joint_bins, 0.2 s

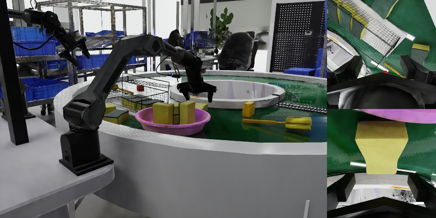R joints 5 137 -111 26 35 -36, 595 -184 67, 57 29 -77, -44 90 1, 85. L joints 6 68 -56 -19 53 -17, 295 277 218, 54 -21 -82, -36 81 -45, 68. Camera -315 -960 327, 65 72 -25, 74 -67 0

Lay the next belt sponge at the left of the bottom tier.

129 142 119 130 122 126 255 128 128 128 128 128 128 207
